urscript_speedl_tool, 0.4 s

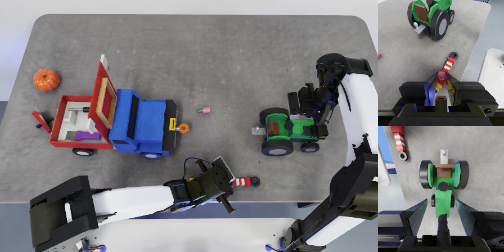R 337 703 322, -3 100 -4, 5 4 100, 68. L 119 786 174, 60 72 36, 51 0 -86, 18. Camera 835, 1 91 41, 100 -1 0

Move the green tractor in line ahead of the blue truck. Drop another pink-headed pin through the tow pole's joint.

speedl(in_tool([0.003, -0.005, -0.004, 0.01, 0.00, 0.16]), a=5) # right
rq_move(59) # right
speedl(in_tool([0.001, -0.002, -0.002, 0.01, 0.00, -0.01]), a=5) # left
rq_move(161) # left
